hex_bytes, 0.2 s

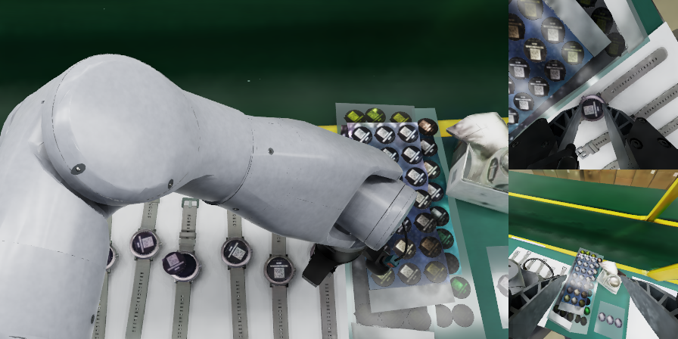R 305 509 261, -18 81 55, 95 0 31, 82. L 110 818 189, 0 100 -1, -60 -1 -80, 32. Camera 847, 0 93 37, 100 0 0

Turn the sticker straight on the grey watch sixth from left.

8008008008008008000197F880D7D38157F46C5C03
